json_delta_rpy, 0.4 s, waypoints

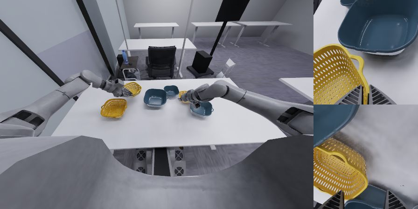R 439 -198 97, 65 9 -76, -43 86 -27, 59. L 446 250 129, 38 -53 -76, -93 -21 -31, 6. Base. Head 0 50. Camera -113 25 672, 64 0 -77, 0 -100 -1

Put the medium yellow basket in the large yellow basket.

{"right": {"position": {"x": -0.6, "y": -0.8, "z": 0.2}, "rotation": {"roll": -0.1, "pitch": 0.1, "yaw": 0.0}, "grip": 0.50}, "left": {"position": {"x": 0.3, "y": 0.9, "z": 17.0}, "rotation": {"roll": -0.6, "pitch": 0.1, "yaw": -0.2}, "grip": 0.00}, "base": {"forward": -0.5, "left": 0.0, "turn_left": 0.0}}
